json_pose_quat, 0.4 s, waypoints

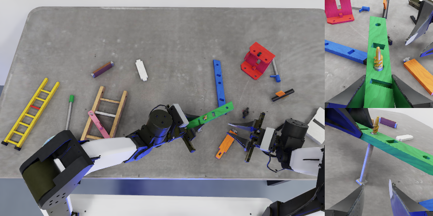R 286 -206 73, 41 89 -21, 91 -37 18, 26. L 301 -95 99, 43 -82 -39, -89 -46 -1, 26. Camera 13 15 839, 41 1 -91, 2 -100 0
{"right": {"position": [0.286, -0.206, 0.073], "rotation": [0.288, -0.613, -0.480, -0.558], "gripper": 0.026}, "left": {"position": [0.301, -0.095, 0.099], "rotation": [0.284, 0.710, -0.436, 0.475], "gripper": 0.026}}

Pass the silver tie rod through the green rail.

{"right": {"position": [0.286, -0.206, 0.074], "rotation": [0.289, -0.609, -0.482, -0.560]}, "left": {"position": [0.296, -0.089, 0.092], "rotation": [0.270, 0.729, -0.440, 0.450], "gripper": 0.000}}
